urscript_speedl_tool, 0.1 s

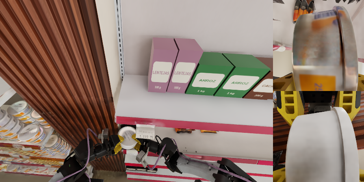R 1 632 254, -95 -3 31, 8 -98 16, 48. L -62 624 237, 88 16 44, 10 -98 16, 48. Camera 852, 2 71 71, 100 -3 0

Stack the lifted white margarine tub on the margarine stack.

speedl(in_tool([0.008, -0.016, -0.005, 0.05, 0.01, 0.02]), a=5) # right
rq_move(18) # right
speedl(in_tool([0.014, 0.015, -0.006, -0.05, 0.07, 0.03]), a=5) # left
rq_move(242) # left
